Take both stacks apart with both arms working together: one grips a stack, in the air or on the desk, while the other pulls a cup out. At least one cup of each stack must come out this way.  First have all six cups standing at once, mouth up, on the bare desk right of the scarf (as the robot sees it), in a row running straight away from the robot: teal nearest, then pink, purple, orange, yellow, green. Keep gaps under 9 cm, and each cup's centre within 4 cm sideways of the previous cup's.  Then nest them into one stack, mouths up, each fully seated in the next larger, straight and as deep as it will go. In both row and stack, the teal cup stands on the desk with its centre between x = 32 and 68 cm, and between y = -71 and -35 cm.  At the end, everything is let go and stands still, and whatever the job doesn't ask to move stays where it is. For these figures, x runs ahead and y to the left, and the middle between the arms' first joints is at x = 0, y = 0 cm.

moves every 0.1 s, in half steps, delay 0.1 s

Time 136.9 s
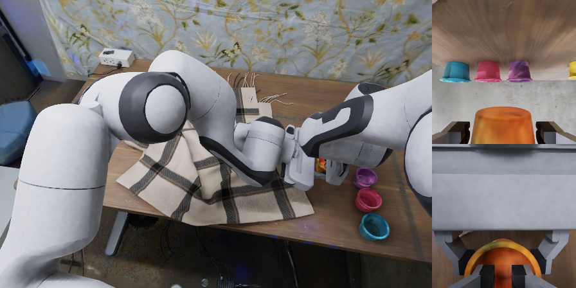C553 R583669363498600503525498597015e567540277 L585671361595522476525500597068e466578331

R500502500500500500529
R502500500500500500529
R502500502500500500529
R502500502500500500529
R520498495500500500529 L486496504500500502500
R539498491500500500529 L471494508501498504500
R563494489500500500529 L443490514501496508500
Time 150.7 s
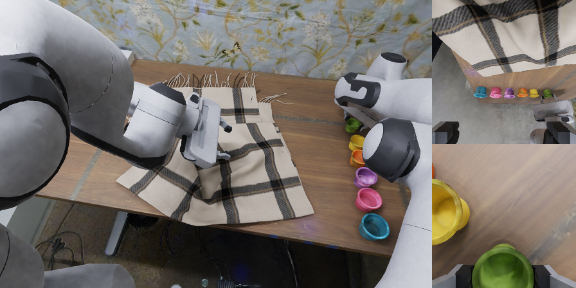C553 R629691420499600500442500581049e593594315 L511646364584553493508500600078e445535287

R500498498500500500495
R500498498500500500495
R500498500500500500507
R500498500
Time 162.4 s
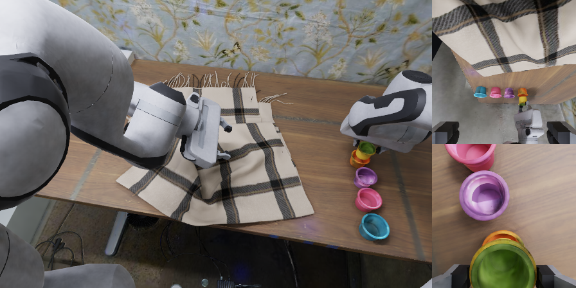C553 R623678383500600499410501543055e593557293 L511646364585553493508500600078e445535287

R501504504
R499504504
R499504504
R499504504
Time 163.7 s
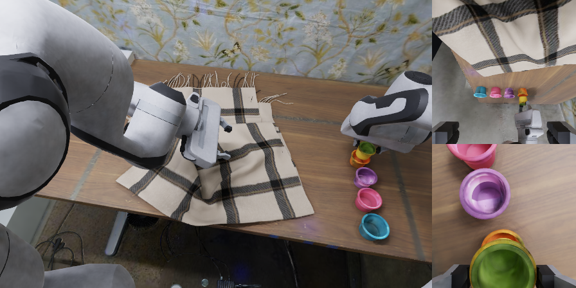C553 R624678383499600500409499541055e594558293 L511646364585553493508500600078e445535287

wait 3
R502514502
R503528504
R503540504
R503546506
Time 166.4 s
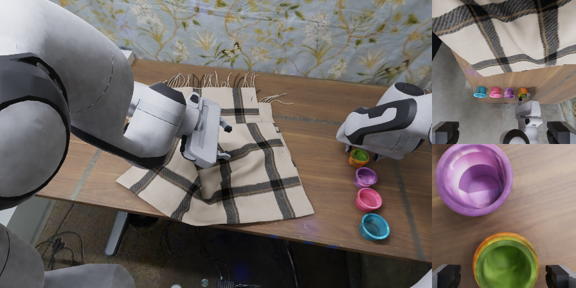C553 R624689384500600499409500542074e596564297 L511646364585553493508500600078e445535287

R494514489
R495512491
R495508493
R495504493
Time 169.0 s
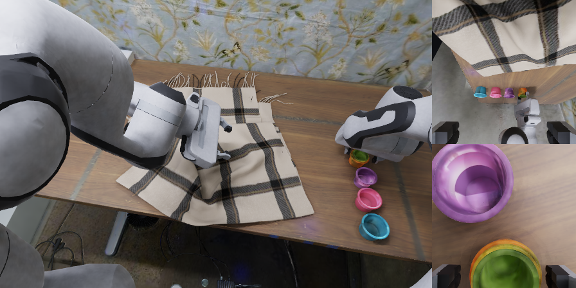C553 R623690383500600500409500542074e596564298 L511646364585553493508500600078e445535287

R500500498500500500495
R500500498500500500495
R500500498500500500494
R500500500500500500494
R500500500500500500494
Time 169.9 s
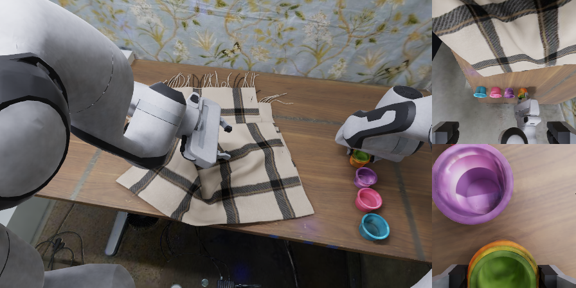C553 R623690383500600499409500542058e596563297 L511646364585553493508500600078e445535287

R500460500
R500430500
R498408498
R495406497
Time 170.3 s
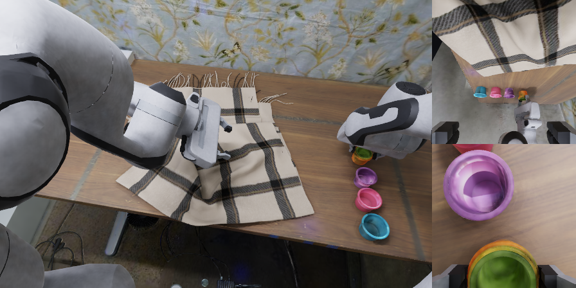C553 R624685383501600500409501542058e595561295 L511646364585553493508500600078e445535287

R491412495
R489444479499500506500
R485474464499500508500
R481496438499500508500
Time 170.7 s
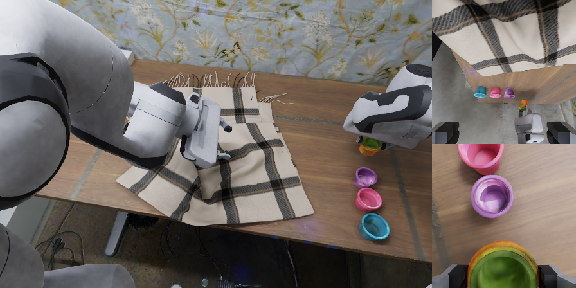C553 R624672382503600500409503541058e592554290 L511646364585553493508500600078e445535287

R480506426499500508500
R482504440503500508500
R482498446503498508500
R484494454505498507500
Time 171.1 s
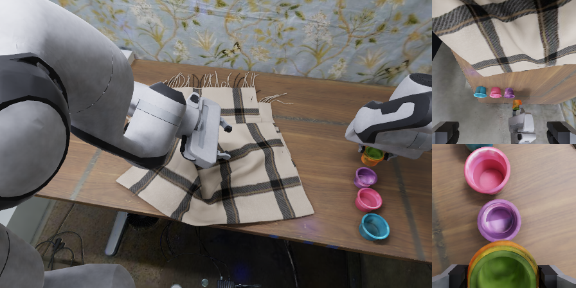C553 R623674373503600498410503543058e591550286 L511646364585553493508500600078e445535287

R484492460505496507500
R485492466505496507500
R486494474503496508500
R487498482503498508500
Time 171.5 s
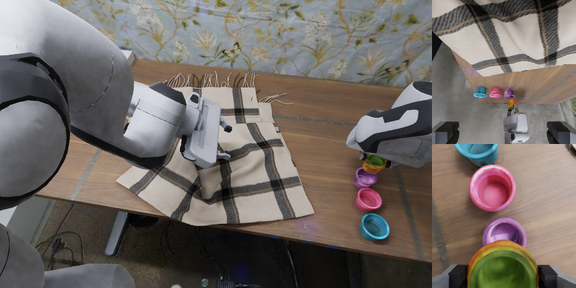C553 R622674366503600498409503542058e590548282 L511646364585553493508500600078e445535287

R488504489505498507500
R491510493505498507500
R491512495505498507500
R494512497503498508500
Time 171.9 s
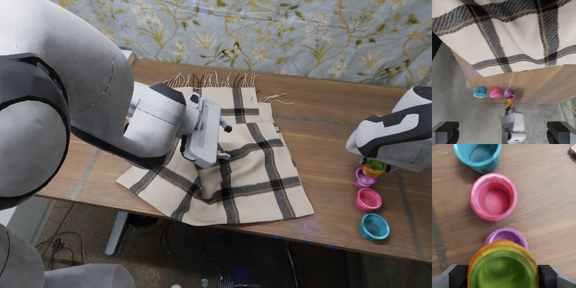C553 R621674363502600498409503542058e589547281 L511646364585553493508500600078e445535287

R496508501503498508500
R499504504505498505500
R499502508505498505500
R499502508505498505500
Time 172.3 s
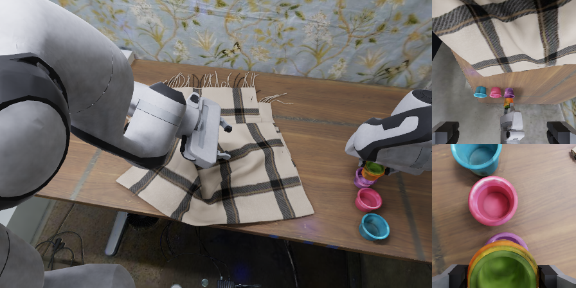C553 R621676362502600498409503542058e589547281 L511646364585553493508500600078e445535287

R499502508503498506500
R499502508503498506500
R499502506503498506500
R499502506503498506500
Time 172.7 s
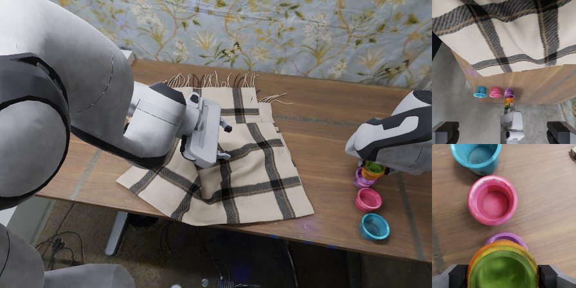C553 R621676362501600499409502542058e589547281 L511646364585553493508500600078e445535287

R499502506
R499502506
R499502504
R499504504
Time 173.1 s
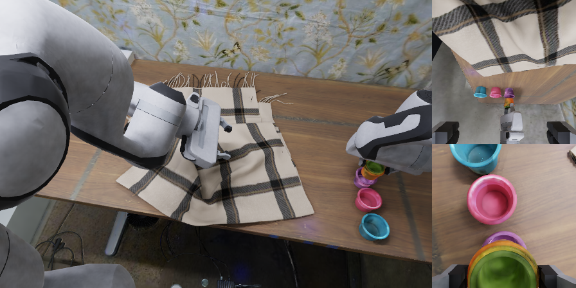C553 R621675362500600500409500541058e589547281 L511646364585553493508500600078e445535287

R501504504
R501504504
R503504504
R503504504
R503502504
hold
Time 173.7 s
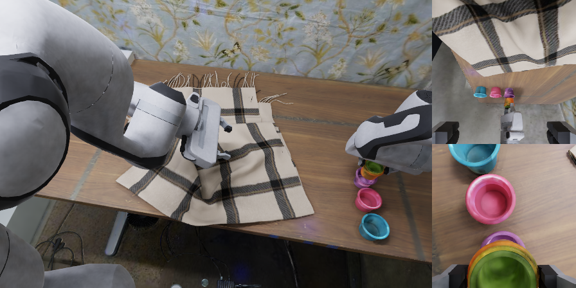C553 R620676362499600500409499541058e590547281 L511646364585553493508500600078e445535287

hold
hold
hold
hold
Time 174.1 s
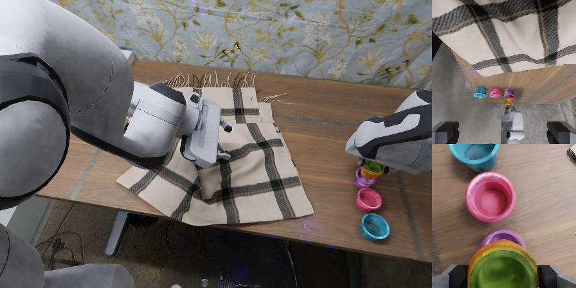C553 R621676363499600500409499541058e590547281 L511646364585553493508500600078e445535287

hold
R500510500
R503522504
R503534504
R503542504
R504542501
R504538499
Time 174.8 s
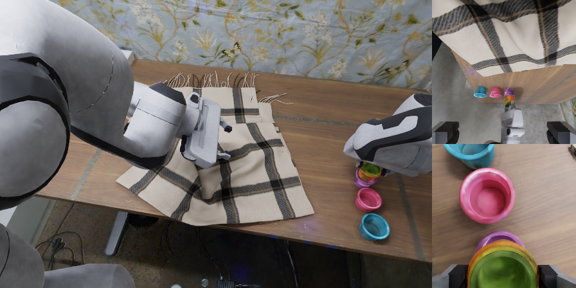C553 R620680363498600500409498541058e592549283 L511646364585553493508500600078e445535287

R506526499
R508514501
R508506501499498494500
R508500501499498494500
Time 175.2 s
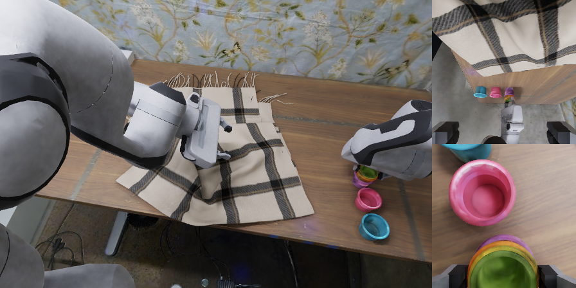C553 R620684363496600500409497542058e593551285 L511646364585553493508500600078e445535287

R506500499499498494500
R506500499499498494520
R506502499499498494520
R502500500499500494514
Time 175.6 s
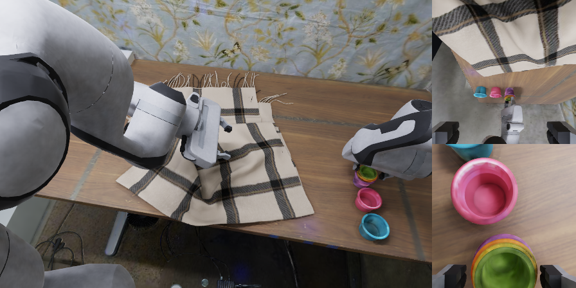C553 R621684363497600500409498541072e593551285 L511646364585553493508500600078e445535287

R500500500
hold
hold
hold
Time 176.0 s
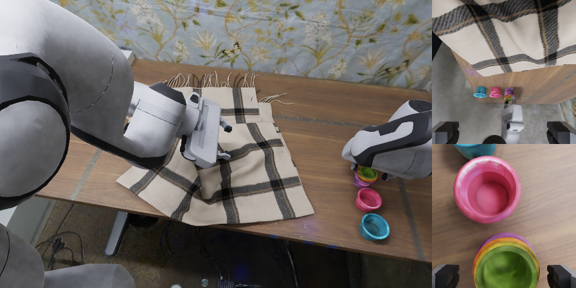C553 R621684363499600500409500541077e593551285 L511646364585553493508500600078e445535287

hold
R500506498
R500512498
R498518498
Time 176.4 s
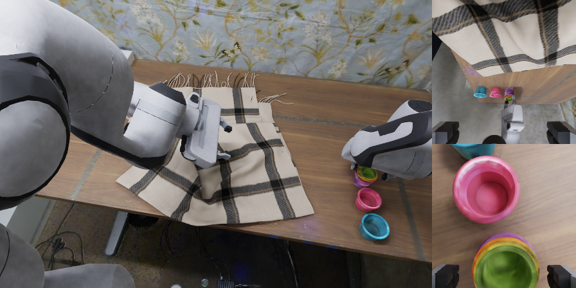C553 R621684363500600500409500542077e593551286 L511646364585553493508500600078e445535287

R498524498
R496526499
R496522499
R498514500
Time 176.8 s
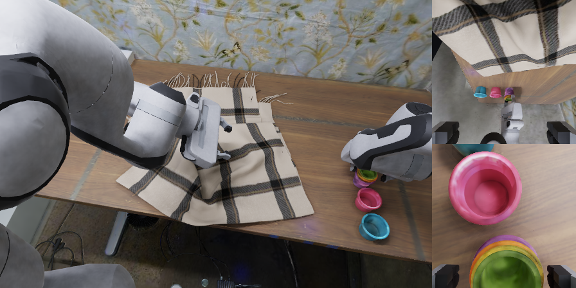C553 R621686363500600500409500542077e593552287 L511646364585553493508500600078e445535287

R498508500
R500504502
hold
hold
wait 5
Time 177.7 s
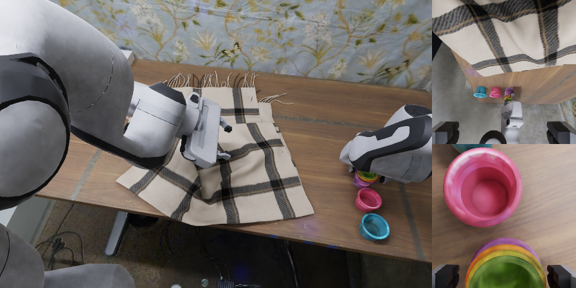C553 R621687363500600500409500542077e594553287 L511646364585553493508500600078e445535287

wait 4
R498504500
R496506503
R496506503
R498506502
hold
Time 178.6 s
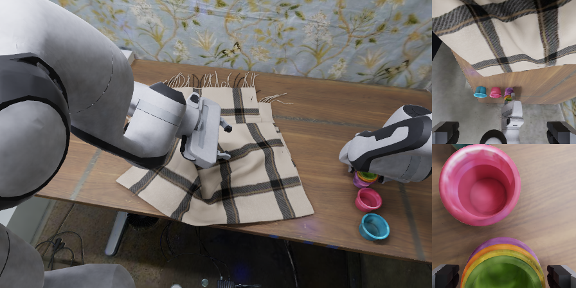C553 R620688363499600500409500541077e594554288 L511646364585553493508500600078e445535287

hold
hold
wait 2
R500500500500500500495
R500500500500500500495
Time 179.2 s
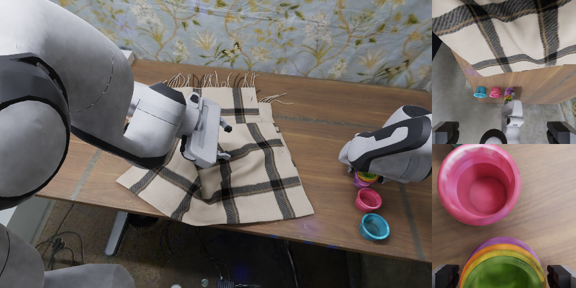C553 R620689363500600500409500542076e594554288 L511646364585553493508500600078e445535287

R500500500500500500494
R500500500500500500494
R500500500500500500494
R500500500500500500494
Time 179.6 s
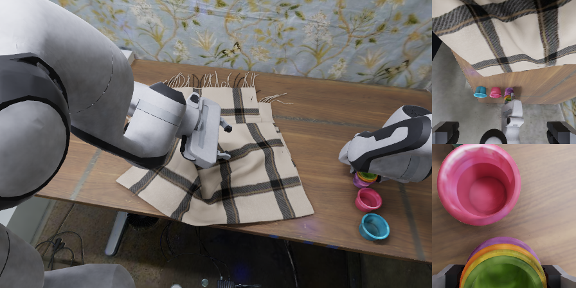C553 R620689363500600500409500542064e594554288 L511646364585553493508500600078e445535287

R500500500500500500495
R500500500500500500495
R500480498500500500507
R500462498
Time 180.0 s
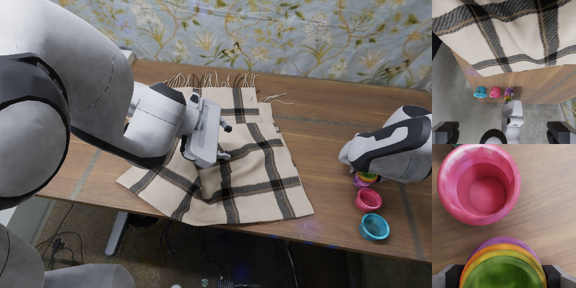C553 R620689363500600500409500542063e594554288 L511646364585553493508500600078e445535287

R500428498
R497396496
R495386491
R492386487
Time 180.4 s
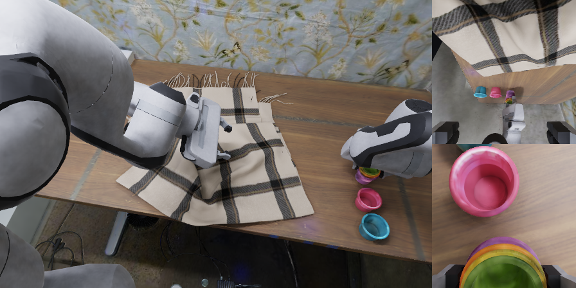C553 R621683365501600500409501541063e593552286 L511646364585553493508500600078e445535287

R487418465
R482452446499500506500
R477478418499500508500
R472490403499498508500
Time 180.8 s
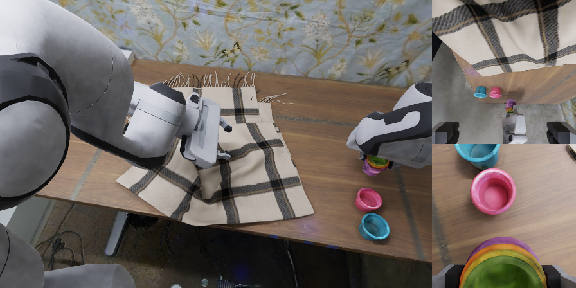C553 R622672364503600500409503542063e589546280 L511646364585553493508500600078e445535287

R474488415501498508500
R477484420501498506500
R478480430503498506500
R479478436503498506500
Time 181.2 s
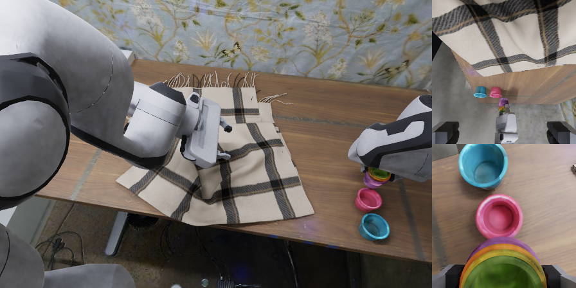C553 R620674355502600498409502542063e587543276 L511646364585553493508500600078e445535287

R480480440503498506500
R481480448
R484486456
R485492462
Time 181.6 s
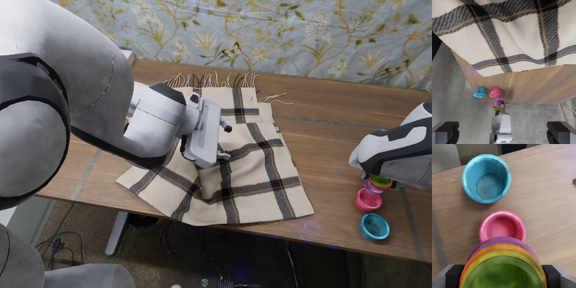C553 R619673349501600498409502542063e585541273 L511646364585553493508500600078e445535287

R487498465
R487502467
R490502469
R492498473
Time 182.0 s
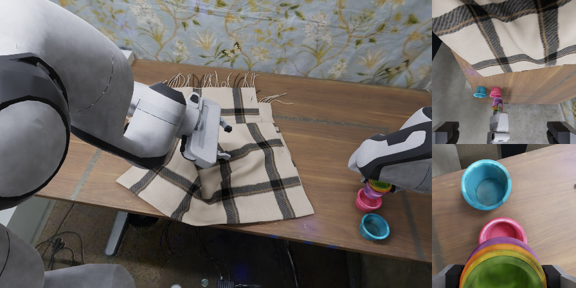C553 R618674347501600499409501542063e585541273 L511646364585553493508500600078e445535287

R493494477
R495492480
R496492482
R496492482
R495492480
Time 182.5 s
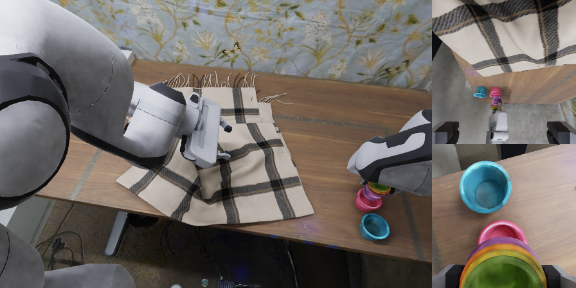C553 R617675346501600499409501542063e585541273 L511646364585553493508500600078e445535287

R496490482
R494488487
R495488493
R495492497
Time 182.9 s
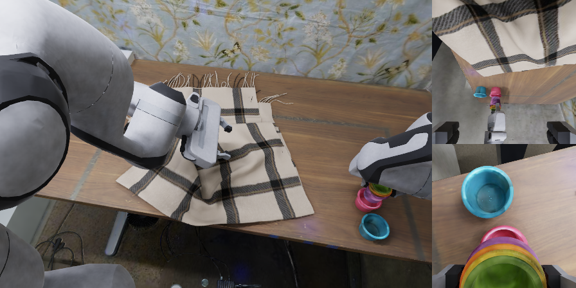C553 R617675344499600499409499542063e584540271 L511646364585553493508500600078e445535287

R496496501
hold
hold
R502504502
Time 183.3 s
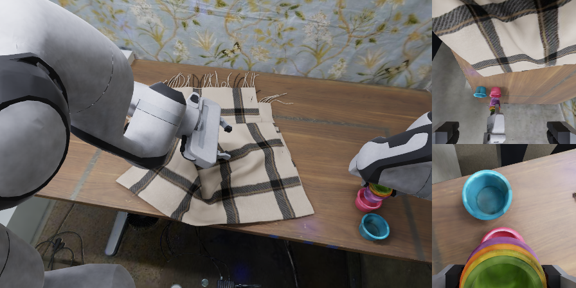C553 R616673343499600500409500541063e583539270 L511646364585553493508500600078e445535287

R502504502
R502504502
R502504502
R502504502
R502504502
R502504502
R502504502
R502504502
R502504502
R500504502
R500504502
R501502504
R501502504
R501500504
hold
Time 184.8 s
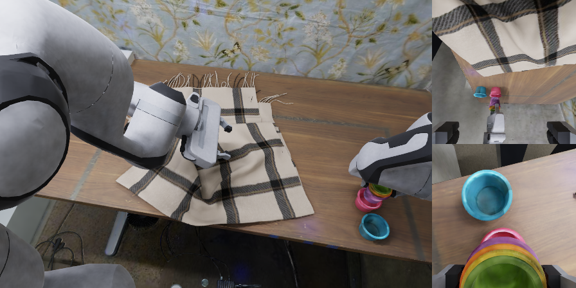C553 R616674343499600500409499541063e584540271 L511646364585553493508500600078e445535287

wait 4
R500516502
R503530506
R503530506
R503536508
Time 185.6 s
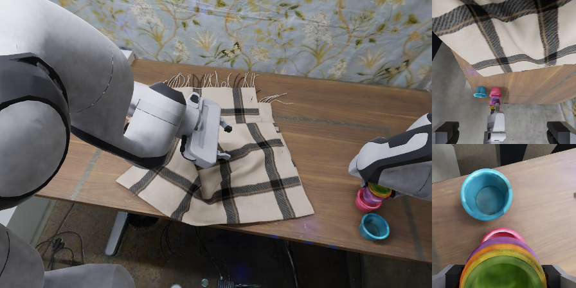C553 R617675343498600499409499542063e585540272 L511646364585553493508500600078e445535287

R503536508
R503534508
R503528508501498494500
R503524506501498494500
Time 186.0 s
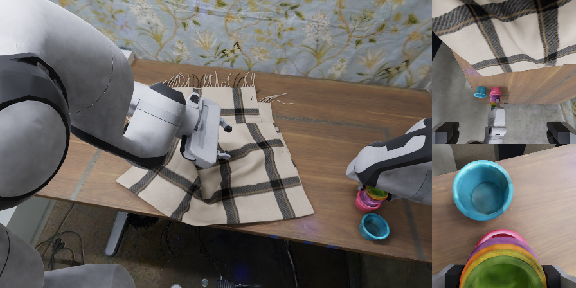C553 R617680344497600499409498542063e587543275 L511646364585553493508500600078e445535287

R503522506503500494500
R501520504503502494500
R501520504503502494500
R499518504
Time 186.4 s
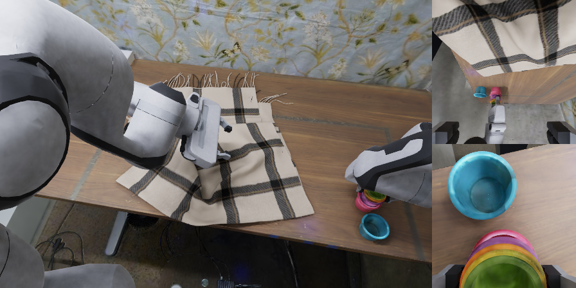C553 R617683344497600499409498541063e589544277 L511646364585553493508500600078e445535287

R499512504
R499506506
R501502506
R501500506
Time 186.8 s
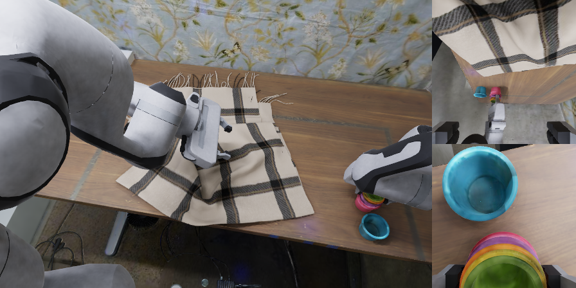C553 R617685343497600499409498541063e590545278 L511646364585553493508500600078e445535287

R501500506501502496515
R499500504501502496515
R498502502502502498511
hold
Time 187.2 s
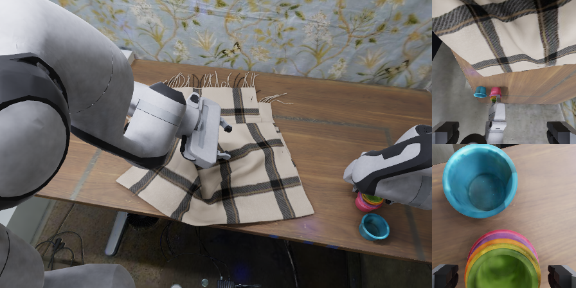C553 R617685344499600500409499541079e590545278 L511646364585553493508500600078e445535287

hold
hold
hold
hold
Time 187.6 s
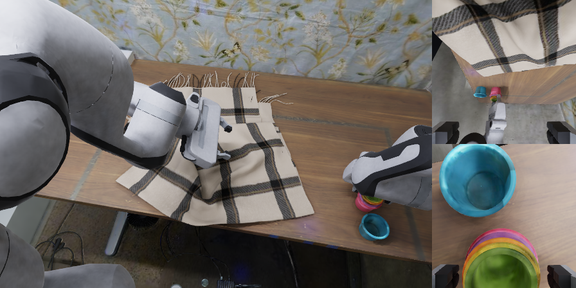C553 R617686344499600500409499542078e590546278 L511646364585553493508500600078e445535287

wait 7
R499504496
R499510496
R499516496
R499520496
R500520498
R498516500
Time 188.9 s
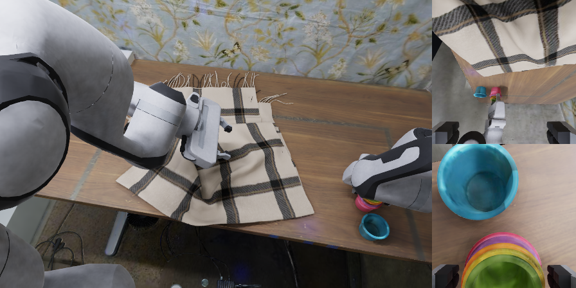C553 R617687344499600500409499542078e591546279 L511646364585553493508500600078e445535287

R498510502
R498504502
hold
hold
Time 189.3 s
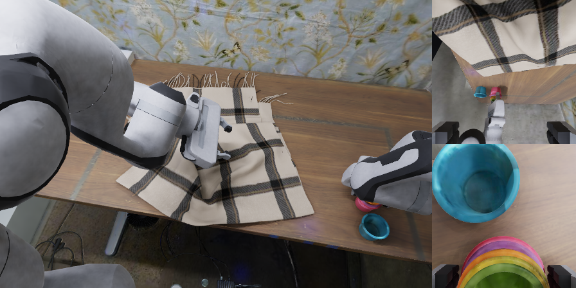C553 R617689343499600500409499542078e592547280 L511646364585553493508500600078e445535287

hold
hold
hold
hold
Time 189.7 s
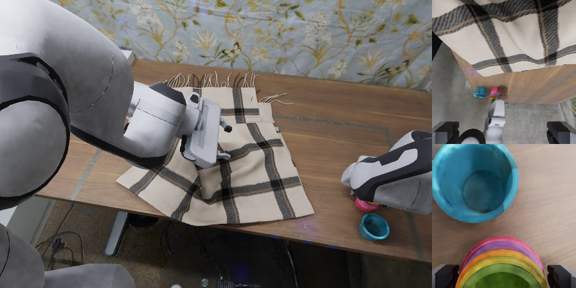C553 R617689343499600500409499542078e592547280 L511646364585553493508500600078e445535287

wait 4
R502500502500500500495
R500500502500500500495
R500502500498500500494
R500502500498500500494
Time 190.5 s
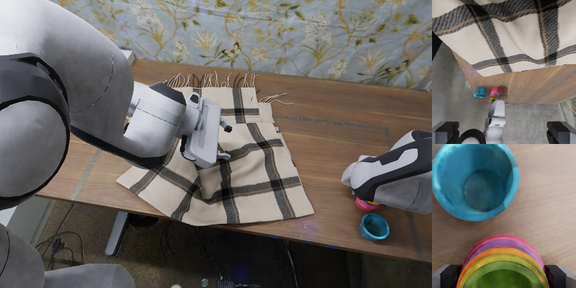C553 R617688344500600500409500542070e591547280 L511646364585553493508500600078e445535287

R500502500498500500495
R500502500498500500495
R500482500498500500507
R500462500
